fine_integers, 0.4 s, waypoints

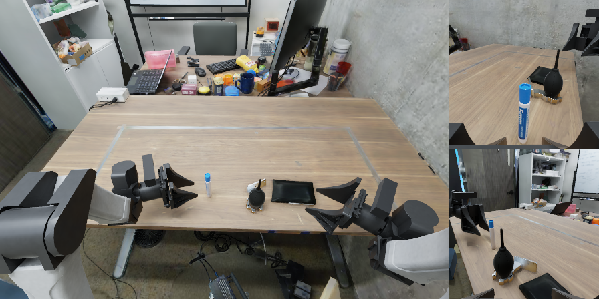R 331 -229 112, 60 80 0, 80 -60 0, 74. L 392 125 63, 34 -94 -9, -94 -34 4, 46. Camera 27 13 633, 69 2 -72, 2 -100 0
33112,-22931,11204,-16612,-8360,-16642,7400,39179,12487,6296,15467,-10476,13791,4572

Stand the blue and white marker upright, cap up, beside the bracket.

33128,-22931,11202,-16602,-8373,-16640,7400,38961,12579,7330,15167,-10773,13909,4652
